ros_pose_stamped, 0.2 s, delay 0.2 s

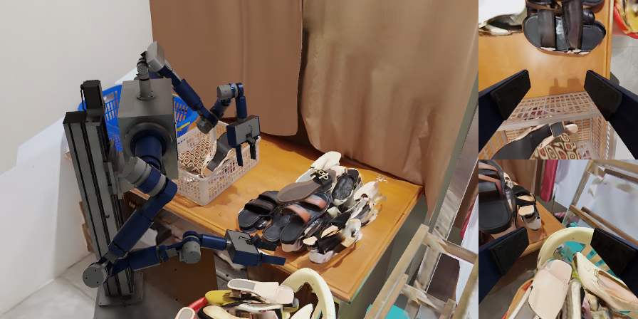R 395 -405 163, 94 -1 -35, 9 -96 27, 86. L 372 108 203, 7 -21 -97, -77 -63 8, 73. Camera 113 -1492 1312, 12 82 -56, 99 -14 0
right_pose: {position: {x: 0.3954, y: -0.4051, z: 0.1627}, orientation: {x: 0.815, y: 0.116, z: 0.561, w: 0.088}}
right_gripper: {position: 0.0860}
left_pose: {position: {x: 0.3720, y: 0.1084, z: 0.2033}, orientation: {x: 0.901, y: -0.420, z: 0.079, w: 0.082}}
left_gripper: {position: 0.0733}

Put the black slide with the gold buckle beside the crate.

right_pose: {position: {x: 0.3954, y: -0.4051, z: 0.1627}, orientation: {x: 0.814, y: 0.116, z: 0.562, w: 0.089}}
left_pose: {position: {x: 0.4832, y: 0.0448, z: 0.2436}, orientation: {x: 0.859, y: -0.453, z: 0.201, w: 0.128}}
